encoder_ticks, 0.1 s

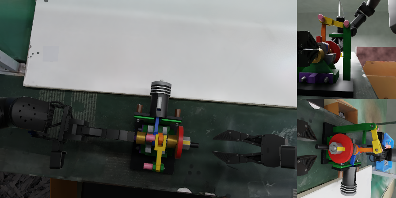R joints -60 -95 107 -118 -35 -25 39, 244 -182 66, 2 85 -53, 100 1 5, 31. L joints -89 61 -140 -106 -51 -21 52, 247 66 77, -2 -100 0, 0 0 -100, 1. Camera 203 9 893, 18 2 -98, 9 -100 0
1366,971,3265,704,1645,1762,2489,31,1033,2739,453,837,1463,1814,2640,1

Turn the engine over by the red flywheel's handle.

1374,983,3276,710,1634,1757,2477,32,1033,2739,453,837,1463,1814,2640,2
